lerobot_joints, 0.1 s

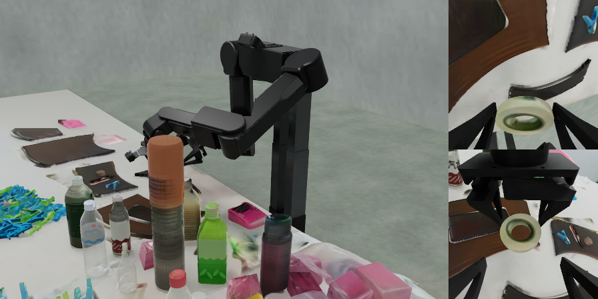R joints 0 -4 40 -113 40 -20 71, 483 -39 181, 85 -15 -50, 3 -94 35, 85. L joints 65 -10 -77 80 103 62 -64, 565 -41 156, -14 -35 -93, 2 -94 35, 65. Torso joints 60. Base. Camera 1202 1429 800, -50 -80 -34, -85 53 0
{"right_j1.pos": 0.5, "right_j2.pos": -4.5, "right_j3.pos": 39.9, "right_j4.pos": -113.3, "right_j5.pos": 40.3, "right_j6.pos": -20.5, "right_j7.pos": 71.1, "right_grip.pos": 85, "left_j1.pos": 64.8, "left_j2.pos": -10.4, "left_j3.pos": -76.6, "left_j4.pos": 79.9, "left_j5.pos": 103.3, "left_j6.pos": 62.0, "left_j7.pos": -63.9, "left_grip.pos": 65, "t1.pos": 60.0, "forward.pos": 0.0, "left.pos": 0.0, "turn_left.pos": 0.0}

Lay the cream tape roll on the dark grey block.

{"right_j1.pos": 0.4, "right_j2.pos": -4.5, "right_j3.pos": 39.9, "right_j4.pos": -113.3, "right_j5.pos": 40.3, "right_j6.pos": -20.5, "right_j7.pos": 71.2, "right_grip.pos": 86, "left_j1.pos": 64.8, "left_j2.pos": -10.4, "left_j3.pos": -76.2, "left_j4.pos": 79.8, "left_j5.pos": 103.5, "left_j6.pos": 62.0, "left_j7.pos": -63.9, "left_grip.pos": 54, "t1.pos": 60.0, "forward.pos": 0.0, "left.pos": 0.0, "turn_left.pos": 0.0}
